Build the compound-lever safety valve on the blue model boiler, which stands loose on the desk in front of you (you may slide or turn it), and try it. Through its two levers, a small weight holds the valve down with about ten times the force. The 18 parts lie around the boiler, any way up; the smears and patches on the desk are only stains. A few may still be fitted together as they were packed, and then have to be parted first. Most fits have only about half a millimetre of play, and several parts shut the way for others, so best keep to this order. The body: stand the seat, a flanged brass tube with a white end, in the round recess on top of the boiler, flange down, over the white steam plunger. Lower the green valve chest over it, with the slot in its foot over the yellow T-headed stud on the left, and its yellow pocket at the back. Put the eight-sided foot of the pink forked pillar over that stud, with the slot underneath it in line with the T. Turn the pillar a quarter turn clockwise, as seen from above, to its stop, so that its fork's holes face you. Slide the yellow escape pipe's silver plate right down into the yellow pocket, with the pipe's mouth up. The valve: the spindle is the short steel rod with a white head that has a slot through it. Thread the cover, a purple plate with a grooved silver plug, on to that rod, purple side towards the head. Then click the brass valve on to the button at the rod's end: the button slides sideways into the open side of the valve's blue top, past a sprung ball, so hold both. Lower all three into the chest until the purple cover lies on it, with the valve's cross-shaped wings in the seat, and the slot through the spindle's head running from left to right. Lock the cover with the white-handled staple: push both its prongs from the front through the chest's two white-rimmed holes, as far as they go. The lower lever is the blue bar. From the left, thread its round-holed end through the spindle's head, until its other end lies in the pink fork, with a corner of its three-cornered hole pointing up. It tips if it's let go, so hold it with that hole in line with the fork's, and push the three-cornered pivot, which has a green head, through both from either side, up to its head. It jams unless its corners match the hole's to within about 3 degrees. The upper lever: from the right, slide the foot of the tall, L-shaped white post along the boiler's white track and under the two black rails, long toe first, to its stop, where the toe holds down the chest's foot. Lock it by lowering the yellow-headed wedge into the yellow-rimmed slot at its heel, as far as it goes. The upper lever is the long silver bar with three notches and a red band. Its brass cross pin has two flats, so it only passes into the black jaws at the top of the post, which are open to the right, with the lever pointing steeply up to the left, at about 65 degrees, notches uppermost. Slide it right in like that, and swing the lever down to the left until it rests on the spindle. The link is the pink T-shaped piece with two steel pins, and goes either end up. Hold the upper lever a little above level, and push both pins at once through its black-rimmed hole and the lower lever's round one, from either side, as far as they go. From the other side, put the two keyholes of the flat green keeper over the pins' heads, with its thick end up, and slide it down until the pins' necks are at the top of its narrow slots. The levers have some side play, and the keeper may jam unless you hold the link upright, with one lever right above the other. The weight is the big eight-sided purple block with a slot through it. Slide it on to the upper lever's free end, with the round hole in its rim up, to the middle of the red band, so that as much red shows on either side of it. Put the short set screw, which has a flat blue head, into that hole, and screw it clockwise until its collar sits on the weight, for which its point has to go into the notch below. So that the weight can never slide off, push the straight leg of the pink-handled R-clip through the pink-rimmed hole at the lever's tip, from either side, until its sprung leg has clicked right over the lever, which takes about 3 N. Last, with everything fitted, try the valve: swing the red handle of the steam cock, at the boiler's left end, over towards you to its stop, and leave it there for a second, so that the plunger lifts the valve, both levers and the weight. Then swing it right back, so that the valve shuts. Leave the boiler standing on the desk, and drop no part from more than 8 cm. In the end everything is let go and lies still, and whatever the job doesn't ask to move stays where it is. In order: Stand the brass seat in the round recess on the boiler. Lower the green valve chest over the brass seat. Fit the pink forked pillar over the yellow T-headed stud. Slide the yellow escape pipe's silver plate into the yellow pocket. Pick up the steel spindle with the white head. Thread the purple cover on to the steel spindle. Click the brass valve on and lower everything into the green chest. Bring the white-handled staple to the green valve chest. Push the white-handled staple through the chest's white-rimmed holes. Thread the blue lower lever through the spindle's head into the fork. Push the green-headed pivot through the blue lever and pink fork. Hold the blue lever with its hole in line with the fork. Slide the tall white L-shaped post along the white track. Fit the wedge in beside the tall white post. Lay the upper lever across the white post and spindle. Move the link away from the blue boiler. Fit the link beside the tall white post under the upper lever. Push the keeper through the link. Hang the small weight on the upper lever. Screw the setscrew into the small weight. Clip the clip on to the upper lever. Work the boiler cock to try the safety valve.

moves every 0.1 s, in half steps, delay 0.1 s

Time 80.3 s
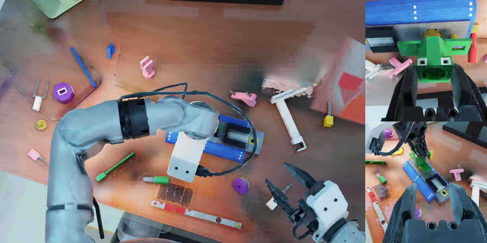C577 R541695272440534573577500564039e556699203 L509718300507597524404500527037e463669283

L504494501
L504494501
L504494501
L504494501
L504494501
L504496501
L504496501
L504496501
L502496502
L502496500
L502498502
L501502504
L499506506
L499508506
L497506507e498486500
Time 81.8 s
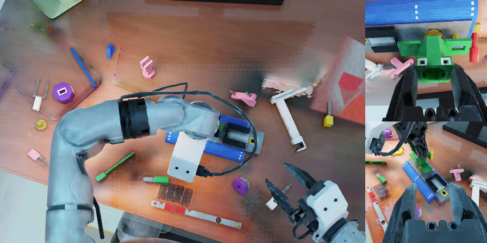C577 R541695272440534573577500564039e556699203 L510718300508597524404501528037e463669283

L499504504e498484500
hold
hold
hold
